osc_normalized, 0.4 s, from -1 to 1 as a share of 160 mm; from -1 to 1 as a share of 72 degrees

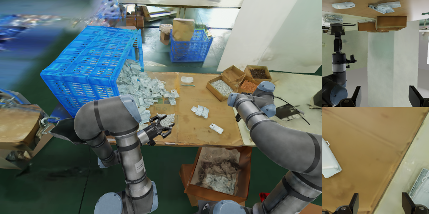R 563 -492 118, 1 1 -100, 45 -89 0, 64. L 451 4 224, 64 -77 0, 77 64 0, 71. Camera -61 47 982, 63 1 -78, 5 -100 2

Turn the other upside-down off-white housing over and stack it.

[-0.078, 0.397, 0.000, -0.002, 0.008, 0.212, -0.47, 0.000, 0.000, 0.000, 0.000, 0.000, 0.000, -0.60]
